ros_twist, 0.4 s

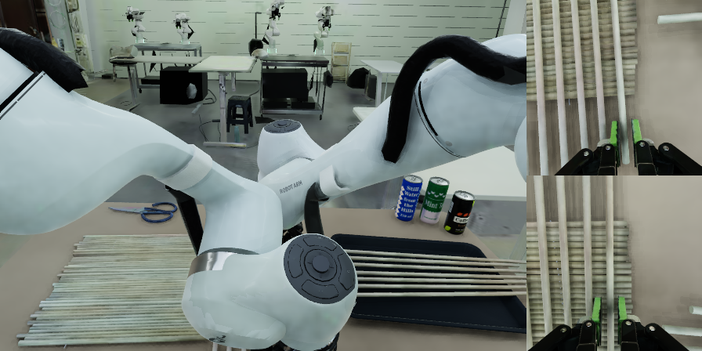R 555 -42 28, 17 1 -98, 7 -100 0, 18. L 283 -63 24, 39 3 -92, 6 -100 0, 18. Camera -89 -15 554, 89 0 -45, 1 -100 2

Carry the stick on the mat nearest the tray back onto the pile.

right_twist: {linear: {x: 0.003, y: 0.001, z: 0.035}, angular: {x: 0.00, y: 0.00, z: 0.00}}
right_gripper: {position: 0.017}
left_twist: {linear: {x: 0.004, y: -0.001, z: 0.035}, angular: {x: 0.00, y: 0.00, z: 0.00}}
left_gripper: {position: 0.017}
